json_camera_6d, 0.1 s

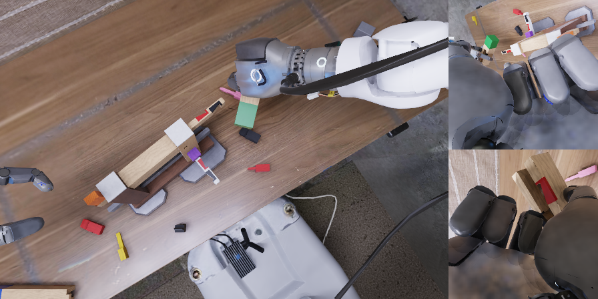R 63 -147 566, 4 -26 96, 97 24 3, 34, tips -23 -143 236, -20 -182 236, -4 -138 138, 19 -142 130, 32 -145 124. L -214 69 327, 88 15 44, -33 -46 82, 57, tips -55 135 231, -53 201 232, -18 138 131, 4 142 127, 22 145 123. Camera 768, 0 -21 -98
{"right": {"position": [0.063, -0.147, 0.566], "rotation": [0.236, -0.935, -0.266, 0.971, 0.238, 0.026], "gripper": 0.034, "thumb": [-0.023, -0.143, 0.236], "index": [-0.020, -0.182, 0.236], "middle": [-0.004, -0.138, 0.138], "ring": [0.019, -0.142, 0.130], "little": [0.032, -0.145, 0.124]}, "left": {"position": [-0.214, 0.069, 0.327], "rotation": [-0.327, 0.874, 0.360, -0.332, -0.463, 0.822], "gripper": 0.057, "thumb": [-0.055, 0.135, 0.231], "index": [-0.053, 0.201, 0.232], "middle": [-0.018, 0.138, 0.131], "ring": [0.004, 0.142, 0.127], "little": [0.022, 0.145, 0.123]}}

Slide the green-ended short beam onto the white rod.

{"right": {"position": [0.016, -0.123, 0.531], "rotation": [0.173, -0.934, -0.313, 0.985, 0.163, 0.060], "gripper": 0.000, "thumb": [-0.023, -0.142, 0.236], "index": [-0.020, -0.181, 0.236], "middle": [-0.004, -0.138, 0.138], "ring": [0.019, -0.142, 0.130], "little": [0.032, -0.145, 0.124]}, "left": {"position": [-0.225, 0.061, 0.312], "rotation": [-0.181, 0.924, 0.337, -0.292, -0.378, 0.879], "gripper": 0.060, "thumb": [-0.055, 0.135, 0.231], "index": [-0.053, 0.200, 0.232], "middle": [-0.018, 0.138, 0.131], "ring": [0.004, 0.142, 0.127], "little": [0.022, 0.145, 0.123]}}
